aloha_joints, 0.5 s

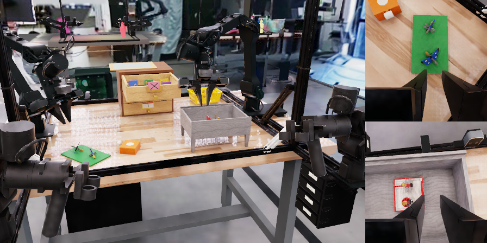R joints 27 99 81 -55 -23 -52, -224 -147 154, -47 8 -88, 15 99 1, 16. L joints -50 47 35 -49 -1 0, -157 327 113, -35 -30 -89, -65 76 0, 18. Camera -1255 228 503, 90 -26 -36, -27 -96 0
[-0.873, 0.828, 0.605, -0.860, -0.011, 0.001, 0.23, 0.471, 1.726, 1.413, -0.957, -0.397, -0.913, 0.20]

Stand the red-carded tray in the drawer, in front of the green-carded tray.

[-0.873, 0.828, 0.605, -0.860, -0.011, 0.001, 0.22, 0.504, 1.745, 1.400, -0.948, -0.410, -0.948, 0.21]
